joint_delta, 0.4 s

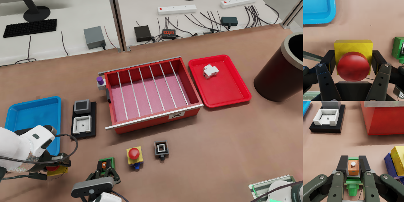R joints -65 -63 136 -86 -24 135 110, 283 166 70, 82 -3 -57, -3 -100 1, 21. L joints -56 -17 26 -161 12 146 -40, 307 328 122, 0 1 -100, -3 -100 -1, 63. Camera 143 -7 790, 47 -10 -88, -22 -98 -1

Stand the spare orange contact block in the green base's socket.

R497496500505501499503480 L500500500500500500500460
